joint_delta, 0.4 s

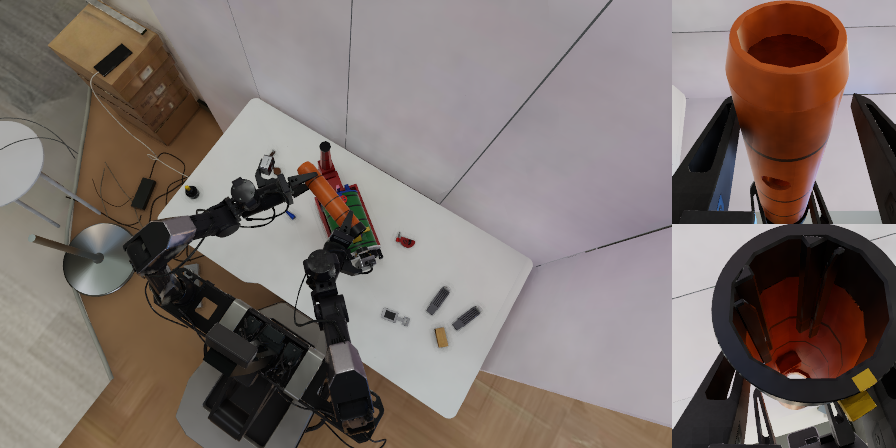R joints 45 108 -77 -16 -32 110, 409 -39 370, 96 20 -21, -24 14 -96, 48. L joints -25 106 -62 -43 -10 -88, 447 90 384, 82 -57 -1, -1 -4 100, 60. Camera 165 -159 1323, 22 14 -97, 53 -85 0

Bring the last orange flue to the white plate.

R500498500500500500455 L507464547493493502501
